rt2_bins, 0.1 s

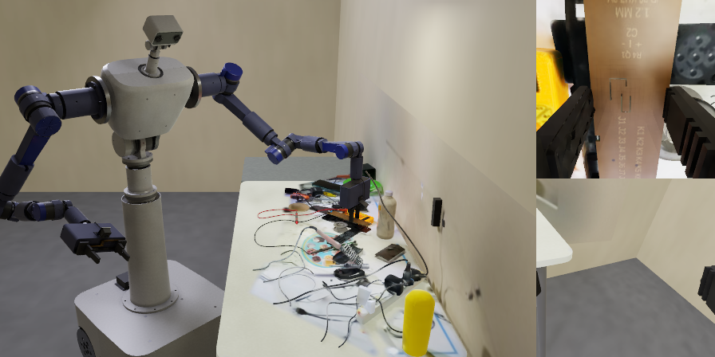R 588 -441 205, 98 -2 -19, 5 -95 32, 82. L 692 511 53, 1 1 -100, 5 -100 -1, 34. Base. Camera 1701 -941 849, -67 66 -34, 70 72 0

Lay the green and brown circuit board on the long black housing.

0 128 128 128 128 128 128 0 129 130 129 128 128 128 255 128 128 128
